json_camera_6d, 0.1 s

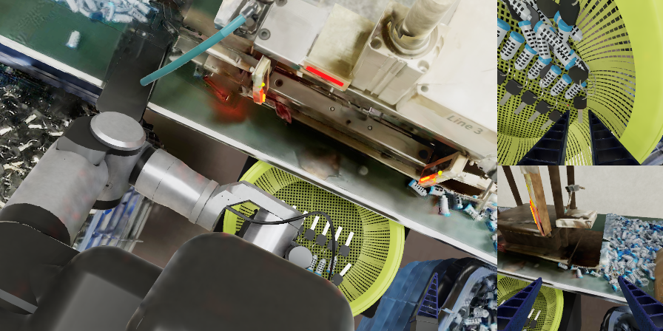R 334 180 876, 17 -89 41, 98 17 -4, 103. L 26 139 1128, 1 16 99, -94 33 -5, 27. Camera 1051, 0 -16 -99
{"right": {"position": [0.334, 0.180, 0.876], "rotation": [0.038, -0.412, -0.910, 0.985, 0.171, -0.036], "gripper": 0.103}, "left": {"position": [0.026, 0.139, 1.128], "rotation": [0.333, 0.931, -0.151, -0.943, 0.330, -0.047], "gripper": 0.027}}

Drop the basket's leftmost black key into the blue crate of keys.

{"right": {"position": [0.334, 0.180, 0.876], "rotation": [0.038, -0.412, -0.910, 0.985, 0.171, -0.036], "gripper": 0.103}, "left": {"position": [0.025, 0.141, 1.133], "rotation": [0.335, 0.930, -0.150, -0.942, 0.331, -0.048], "gripper": 0.025}}
